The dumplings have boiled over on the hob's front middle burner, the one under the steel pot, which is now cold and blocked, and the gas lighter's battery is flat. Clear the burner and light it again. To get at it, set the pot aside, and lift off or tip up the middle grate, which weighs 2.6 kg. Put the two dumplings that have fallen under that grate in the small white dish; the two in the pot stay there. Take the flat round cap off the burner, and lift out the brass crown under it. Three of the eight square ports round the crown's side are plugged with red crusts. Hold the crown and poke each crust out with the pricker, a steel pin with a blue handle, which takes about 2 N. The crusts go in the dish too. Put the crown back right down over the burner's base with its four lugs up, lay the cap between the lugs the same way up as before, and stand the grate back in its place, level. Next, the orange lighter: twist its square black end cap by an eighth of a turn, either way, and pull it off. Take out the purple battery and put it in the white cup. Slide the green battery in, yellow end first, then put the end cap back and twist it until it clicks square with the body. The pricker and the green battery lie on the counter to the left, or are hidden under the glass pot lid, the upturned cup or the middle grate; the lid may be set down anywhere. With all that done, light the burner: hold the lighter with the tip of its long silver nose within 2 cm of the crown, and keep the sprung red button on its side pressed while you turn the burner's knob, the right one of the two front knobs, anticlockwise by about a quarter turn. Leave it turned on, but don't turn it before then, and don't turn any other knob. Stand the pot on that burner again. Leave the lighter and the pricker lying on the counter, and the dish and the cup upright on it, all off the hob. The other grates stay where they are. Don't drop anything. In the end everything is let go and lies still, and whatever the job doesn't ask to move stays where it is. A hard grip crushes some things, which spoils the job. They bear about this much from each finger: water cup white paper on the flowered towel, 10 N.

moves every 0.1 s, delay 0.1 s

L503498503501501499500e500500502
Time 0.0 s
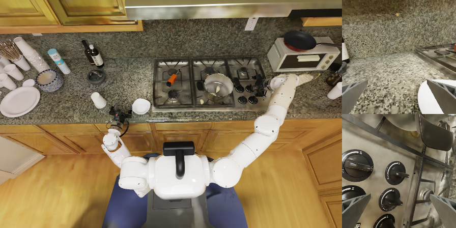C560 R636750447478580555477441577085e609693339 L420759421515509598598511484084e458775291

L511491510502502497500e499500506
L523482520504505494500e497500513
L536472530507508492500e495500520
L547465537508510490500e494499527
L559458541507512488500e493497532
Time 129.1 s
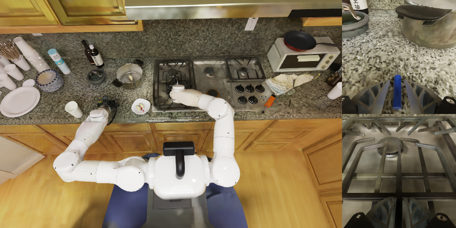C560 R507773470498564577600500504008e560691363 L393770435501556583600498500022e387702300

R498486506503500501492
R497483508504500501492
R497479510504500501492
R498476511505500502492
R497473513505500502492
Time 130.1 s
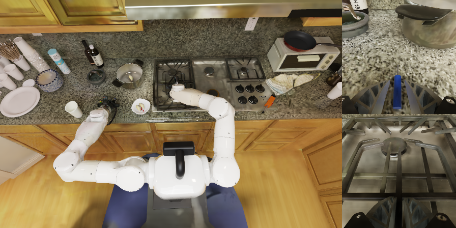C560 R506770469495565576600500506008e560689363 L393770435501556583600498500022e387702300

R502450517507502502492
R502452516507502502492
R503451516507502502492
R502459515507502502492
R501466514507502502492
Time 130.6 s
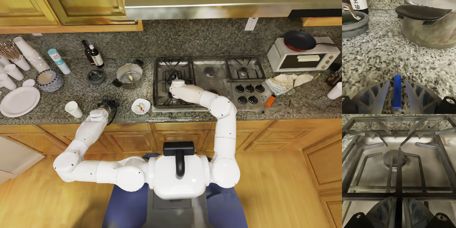C560 R505760470496564577600500505008e561685362 L393770435501556583600498500022e387702300

R502472513506502501492
R501472513506501502492
R501472514506501502492
R502471514506502502492
R502471514506502501492
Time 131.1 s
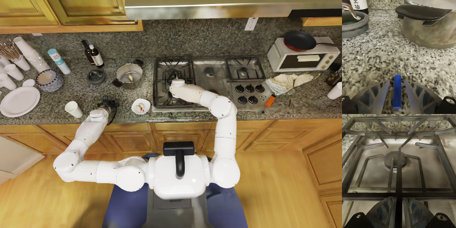C560 R505760470495564577600501506008e561685362 L393770435501556583600498500022e387702300

R502471514506502501492
R501471514507501502492
R501471515507502502492
R502470515507502502492
R502470515506502502492
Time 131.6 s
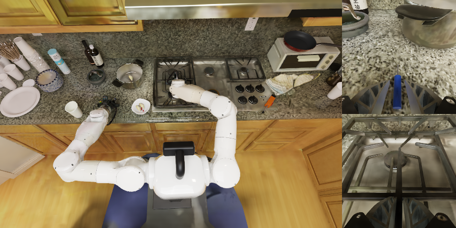C560 R505760470496564577600500505008e561685362 L393770435501556583600498500022e387702300

R502470515506502502492
R502470515506502502492
R502470515507502502492
R513471516507502502492
R525472518507502502492
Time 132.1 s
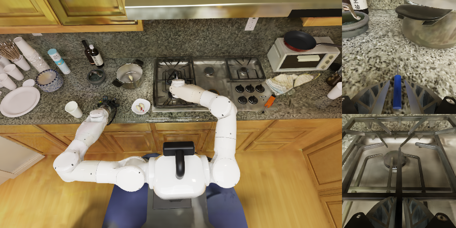C560 R506760470495564577600501505008e562685362 L393770435501556583600498500022e387702300

R539472520507502501492
R546471521507503501492
R534470519506503501492
R531470518506503502492
R532471518507502502492
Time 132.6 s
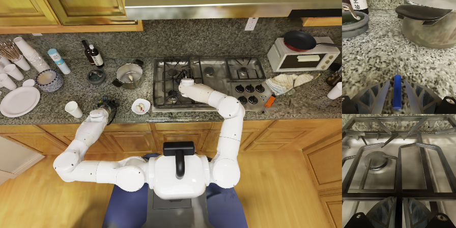C560 R520761472496564577600501504008e571684360 L393770435501556583600498500022e387702300

R530471518507502501492
R536471519507503501492
R535470519507502502492
R528469518507502501492
R533470518507503501492
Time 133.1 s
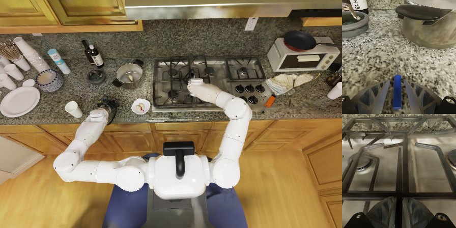C560 R534762474496564577600501504008e578684358 L393770435501556583600498500022e387702300

R535470519507502501492
R530469518507502501492
R534469519507503501492
R536468521507503502492
R531467520507503502492
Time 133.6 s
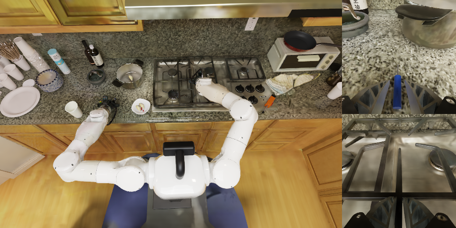C560 R547763475496565576600501504008e584684355 L393770435501556583600498500022e387702300

R536468520508503501492
R538469520508502501492
R530469519507502501492
R535469520507504501492
R535469520507503501492
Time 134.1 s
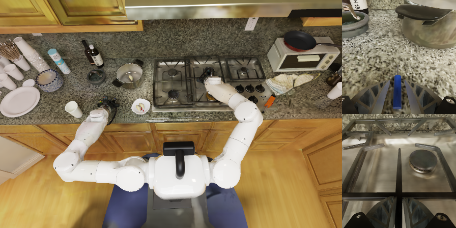C560 R561763477497565576600502503008e589685353 L393770435501556583600498500022e387702300

R530471518507502501492
R529477517507503501492
R524480516507502501492
R518480515506502501492
R513481516507502501492
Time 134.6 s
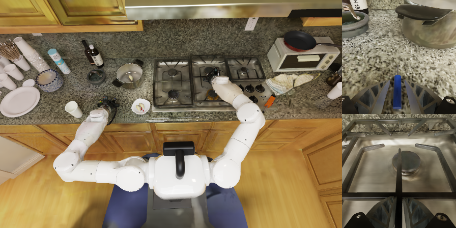C560 R573765479498565576600502502008e592687352 L393770435501556583600498500022e387702300

R508480516507502501492
R506481515507501501492
R505477515507501501492
R505476516507502500492
R505475517508502500492
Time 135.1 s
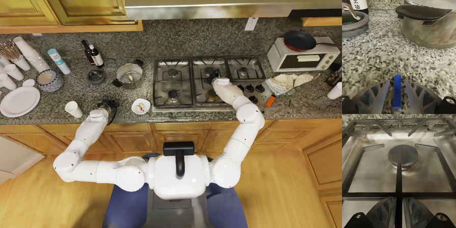C560 R574769478497565576600502502008e592689352 L393770435501556583600498500022e387702300

R505477517508502501492
R503479516507501501492
R503478516507501501492
R504474517507502500492
R503471517508502501492
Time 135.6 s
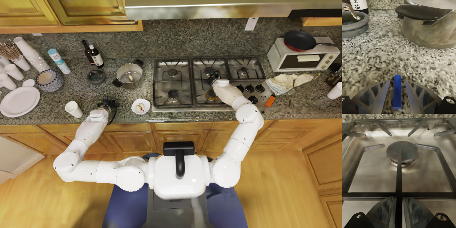C560 R574772478498565576600502502008e592690353 L393770435501556583600498500022e387702300

R503469517508502501492e502499499
R503470517507501501492
R503472515507501501492
R504473514507502501492
R503472515507502501492
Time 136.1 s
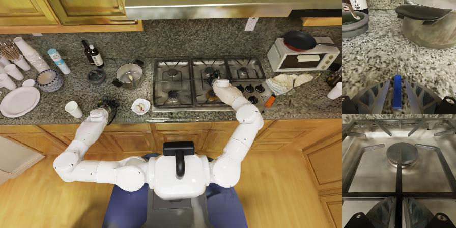C560 R574771479498564576600501502008e592691353 L393770435501556583600498500022e387702300

R502471516507501501492
R502470516507501501492
R502470516507501501492
R503470516507502501492
R503470516507502501492
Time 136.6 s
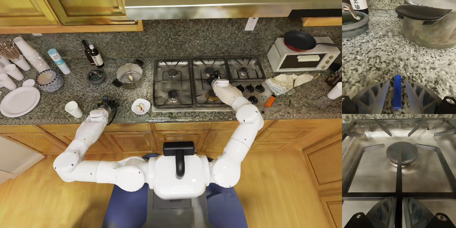C560 R574772479498564576600502502008e592691353 L393770435501556583600498500022e387702300

R503472517507502501492
R502474517507501501492
R502476517507501500492
R503476517508501500492
R503475517508501500492
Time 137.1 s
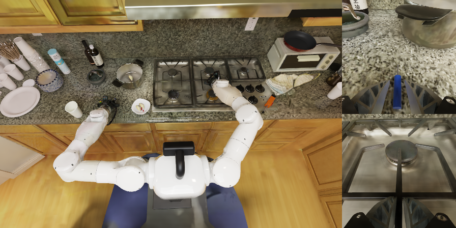C560 R574773479498565576600501502008e592692353 L393770435501556583600498500022e387702300

R504474517507502501492
R503475516507502501492
R503475516507501501492
R503475516507501501492
R503475516507501501492
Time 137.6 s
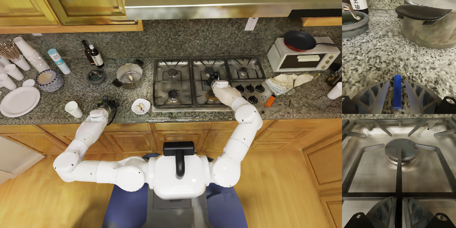C560 R574774479498564577600501502008e592693354 L393770435501556583600498500022e387702300

R503476516507502501492
R503476516507502501492
R503479513506502501492
R503481512505501501492
R502483510504501501492
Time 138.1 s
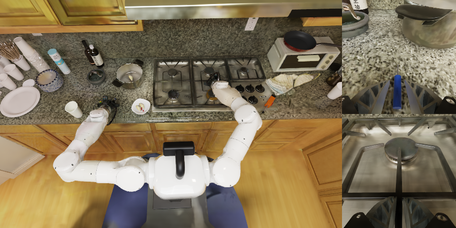C560 R575775479498564577600501501008e592694354 L393770435501556583600498500022e387702300

R502487508503501501492
R502487508503501501492
R502489507503501501492
R502492506502501501492
R501493505
R501496504501501500492
R501498503
R501500501500501500492
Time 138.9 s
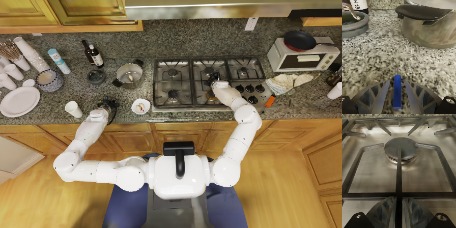C560 R575775480498564577600502501008e591694354 L393770435501556583600498500022e387702300

hold
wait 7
R501500501501500500514
R501500501501500500511
R501499501500500500509
hold
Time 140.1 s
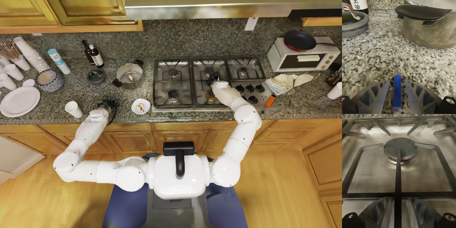C560 R575776480498564577600502501019e591694354 L393770435501556583600498500022e387702300

hold
hold
R500492491
R500485482
R502480478
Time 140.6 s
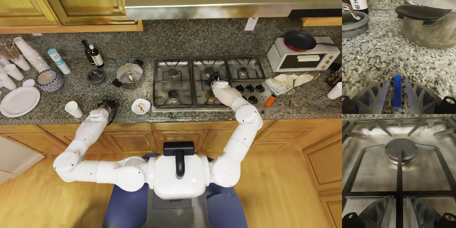C560 R574773478498564577600502501019e593692352 L393770435501556583600498500022e387702300

R504481477
R511481475499501500540
R518482473499501500540
R536485465498502501539
R549485459498504501519
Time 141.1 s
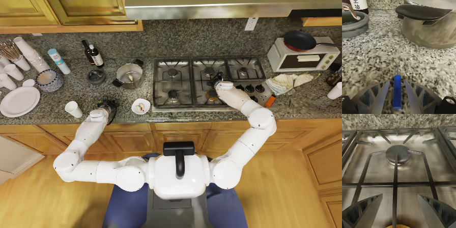C560 R580761465498564577600502501063e605685339 L393770435501556583600498500022e387702300

R561488458498506501507
R562490460497507502500
R564493463496509503500
R564493466496510502500
R565497469496512502500
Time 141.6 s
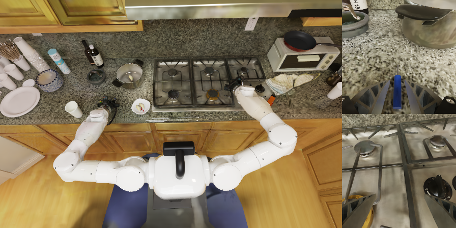C560 R607755449506567574599502490070e618685322 L393770435501556583600498500022e387702300

R566499471495513502500
R568502473494514502500
R569502476494515502500
R569506479494516503500
R570508481493517502500
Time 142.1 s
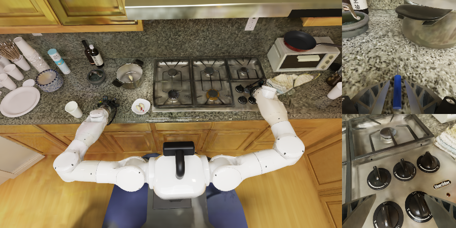C560 R644754437521574564593504464070e621688315 L393770435501556583600498500022e387702300

R569512485491517502500
R567512489491517501500
R557513494492515500500
R545514499493512500500
R522510501495506500500
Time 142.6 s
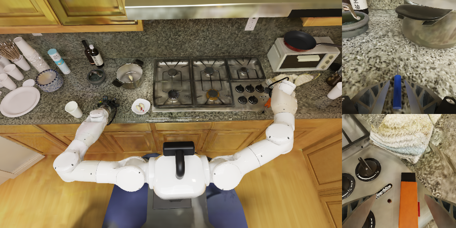C560 R674758432534581549580503440070e616687326 L393770435501556583600498500022e387702300

R505505502497502499500
R496504501
R499504498
R499505497
R499504497
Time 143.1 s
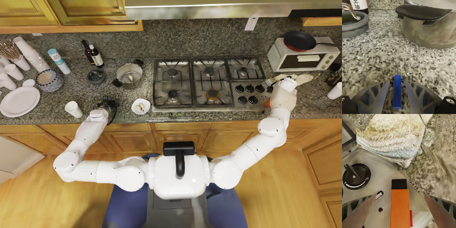C560 R678759433536582545578501437070e612689334 L393770435501556583600498500022e387702300

R499503498
R499503499
R499502499
hold
hold
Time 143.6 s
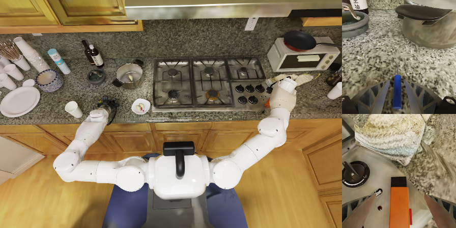C560 R677760433536582544578500437070e612689334 L393770435501556583600498500022e387702300

hold
hold
R503513502501500499489
R505526505501500499489
R503531502499500500493
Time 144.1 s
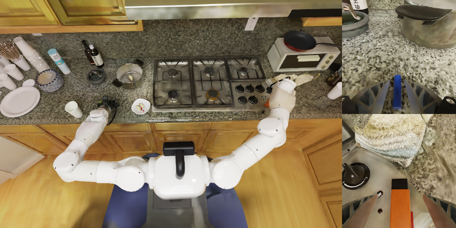C560 R678763434536581546578501437063e612690334 L393770435501556583600498500022e387702300

R502524503
R500521505
R501522504
R500513503
R498505502
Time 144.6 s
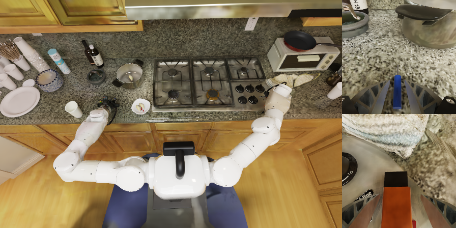C560 R679774434536582545578500437059e609697339 L393770435501556583600498500022e387702300

R498499503500499500461
R498500502500499500461
R499500501500500500475
R499500501500500500487
R499500501500500500487
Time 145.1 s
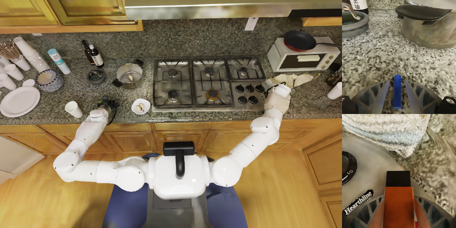C560 R679775435536582545578500437034e609698340 L393770435501556583600498500022e387703299

R499501501500500500487
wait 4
R500485500 L510482495500506496528
R500470500 L519464490500513491528
R490459500501495501490 L526446489503517487517
R478461498501491501490 L528443487503519486500
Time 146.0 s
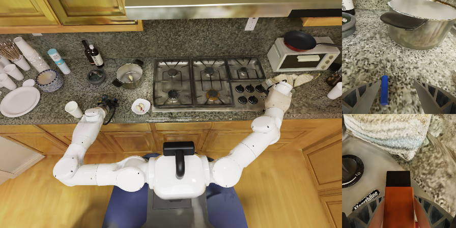C560 R677768435535582544579499439034e610695338 L400763432517556581599490486048e386706295

R458466497501486503490 L532446483503519485500
R446469496501482504490 L533449482503519485500
R439473495501480505490 L538456479502518486500
R438476495502479505490 L540460477501518488500
R437479496503479504490 L546468474501516489500
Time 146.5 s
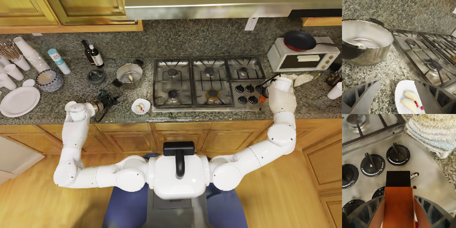C560 R652754433517584551594503465034e617683322 L419738422558543569582467453049e386710292

R437480496504479504490e506492475 L548475474501513491500
R436482496504479504490e504493478 L544490476501509494500
R436478497505479503490 L536501481501505497500
R433480498507479503490 L519504489
R435485496507479503490 L508501495
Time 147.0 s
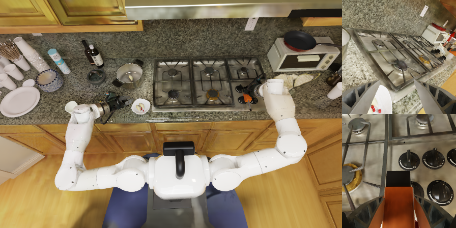C560 R616745430489581558599509506034e620681311 L440732410573535558568459440049e387713289

R434485496508479503490e501497489
R434485496508479503490e499493493
R434484496509479502490
R433484497510479502490
R433489495510480502490
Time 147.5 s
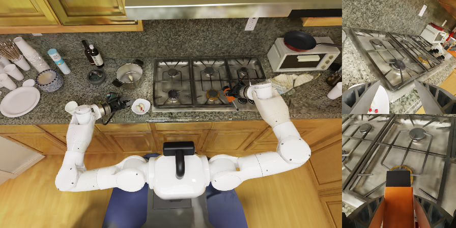C560 R583739427463571559589510544034e621681308 L440732410573535559568459440049e387714289

R434491495511480502490
R434494494511481502490
R434495494512481502490
R432496494513481502490
R433498493513482502490
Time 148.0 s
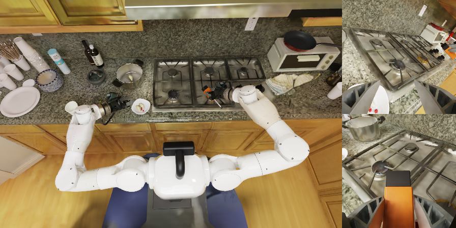C560 R549735425439555557569500573034e620680311 L440732410573535559568459440049e387714289

R434499493513483502490
R434500493514484502490
R433502494515484502490
R432504493515484502490
R432506493515485502490
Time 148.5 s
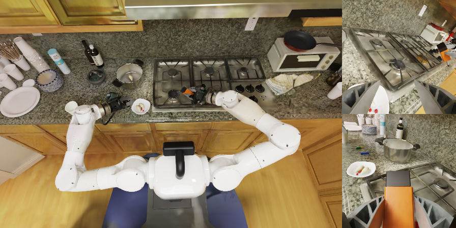C560 R515732422421536550546481587034e613678324 L440732410573535559568459440049e387714289

R432506492516485502490
R431508492517486503490
R432508493517487503490
R431511492517488504490
R431510493518488504490e459521544
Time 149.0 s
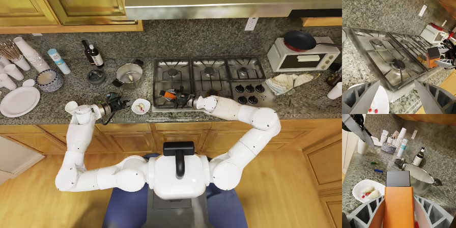C560 R485734419410518540530458586034e600679342 L440732410573535559568459440049e387714289

R431515492518489504490
R432516493518490506490
R439518492515491505490
R447516493513493504490
R470508496508496503490
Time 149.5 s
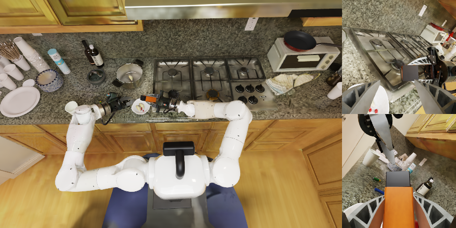C560 R452740416404497527522434572034e579692360 L440732410573535559568459440049e387714289

R488502497502498501490
R499497502
R501496503
R501496502
R501496502
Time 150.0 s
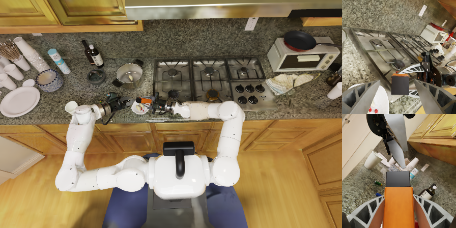C560 R449742415403496525521433572034e574696362 L440732410573535559568459440049e387714289

R501497502
R501498501
hold
hold
hold
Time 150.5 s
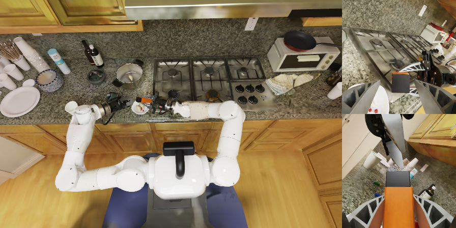C560 R449741416403496525521433571034e574695362 L440732410573535559568459440049e387714289

hold
L507505501500499499500
L514509502
L516512502
L513510503
L511509504
L511509504
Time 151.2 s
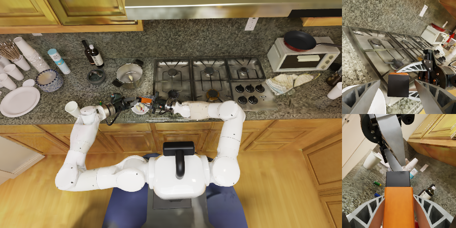C560 R449741415403496525521433571034e574695362 L446736412573534560568458440049e387713289

L507507502
L503504500
L501501500500500500467
L501500500500500500467
L501500500500500500479
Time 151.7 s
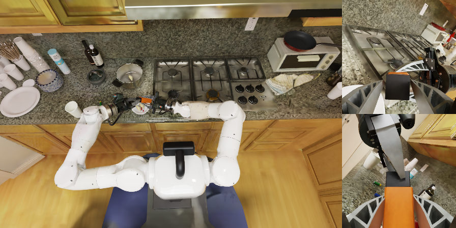C560 R449741416403496525521433571034e574695362 L448737413573534559568458440034e387712290

L500500500500500500487
L500500500500500500487
L500500500500500500487
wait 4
L500500500506505502490
L500500500511510505490
L500501499512511507490
L500501499512511507490
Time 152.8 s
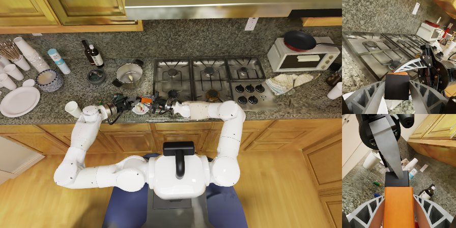C560 R449741416403496525521433571034e574695362 L448737413576531556564468430030e386709292

L500502500513511507490
L500502500513512507490
L500502500512512508490
L500502499512511508490
L499502499511510507490
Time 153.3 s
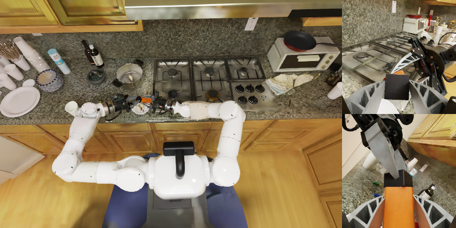C560 R449741416403496525522433571034e574695362 L448737413583529547551495414030e387701300

L499502499510509506490
L498501499508508505490
L497499498507507504490
L496498499506506504490
R501501502 L496497499507506504490
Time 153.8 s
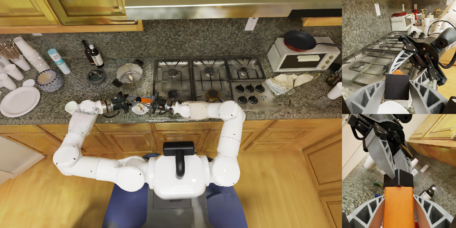C560 R449741415403496524521433571034e574695362 L448737412587530540537513408030e388696305

R501501503 L495496499504503503490
R501501502 L494496498501501501490
L495495498
L494495499
L494494499
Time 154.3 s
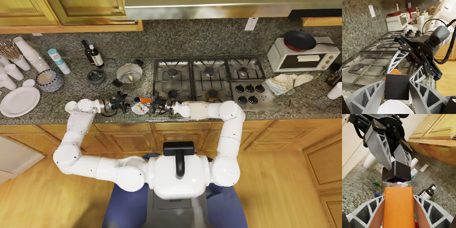C560 R449741416403496525521433571034e574696362 L446735410588531537533518407030e388695306

L494495499
L494495499
L494495499
L494495499
L496497500
